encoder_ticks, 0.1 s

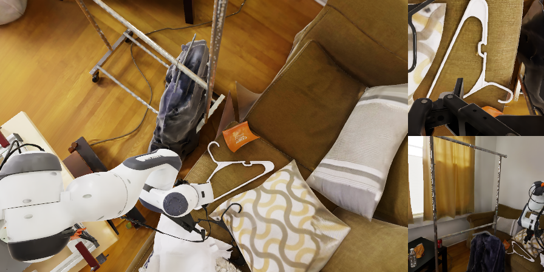R joints -28 42 -3 -120 30 171 -76, 488 -327 255, 16 -4 -99, -28 96 -8, 88. Camera 547 -291 1524, 7 9 -99, 79 -62 0
1732,2527,2012,680,2389,3994,1179,88

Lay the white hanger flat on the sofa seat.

done
